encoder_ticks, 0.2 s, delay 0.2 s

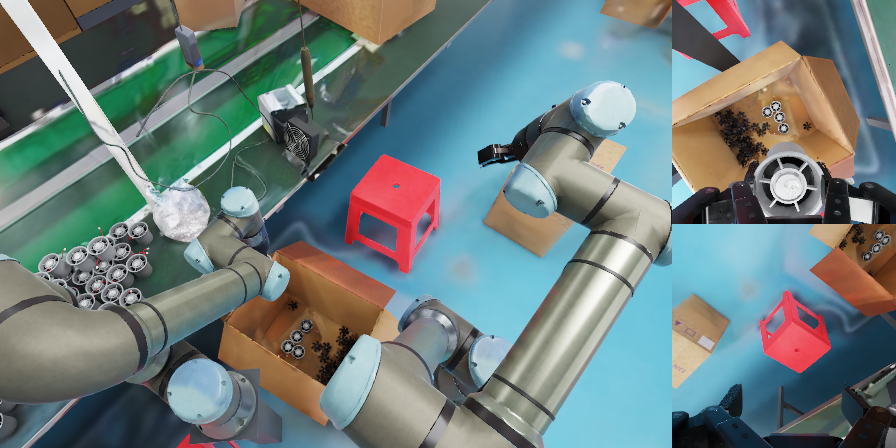R joints 45 -128 111 -96 -72 -40, 372 -366 1150, 48 -3 -88, 1 100 -3, 88. L joints 53 -97 139 -133 -90 26, 349 211 788, 0 0 -100, 88 47 0, 52. Camera -157 32 1779, 54 -3 -84, -8 -100 -1
2559,594,3311,951,1233,1591,88,2656,942,3634,536,1019,2343,52

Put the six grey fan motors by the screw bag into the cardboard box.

2559,594,3311,951,1233,1591,88,2551,1195,3701,219,1019,2238,35
